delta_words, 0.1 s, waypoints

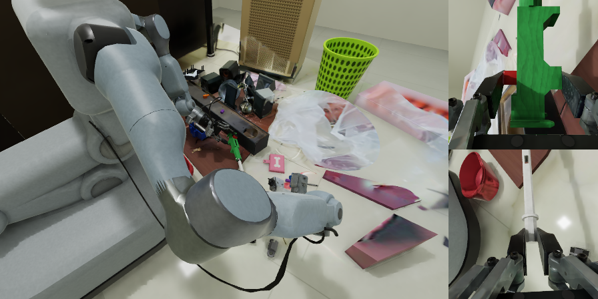R 96 707 401, -47 73 50, 86 51 5, 14. L 43 760 763, 82 37 -43, -48 86 -19, 57. Camera 893, 0 74 68, 100 0 0

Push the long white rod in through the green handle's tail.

R left 2 down 2 away 11 cw 1 tipright 1 close 14 L right 0 tipaway 0 close 40
